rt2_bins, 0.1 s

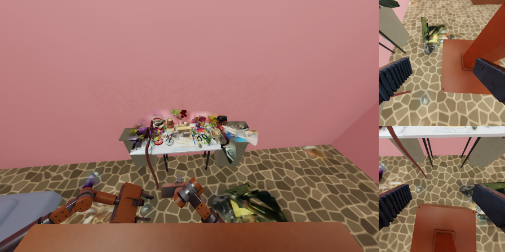R 371 45 182, 55 5 -83, 9 -100 0, 88. L 273 200 136, 3 -71 -70, -100 -4 0, 88. Base. Camera 55 1 879, 75 -1 -66, -1 -100 1

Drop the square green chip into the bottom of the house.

0 128 128 128 128 128 128 0 128 128 128 128 128 128 0 132 128 128
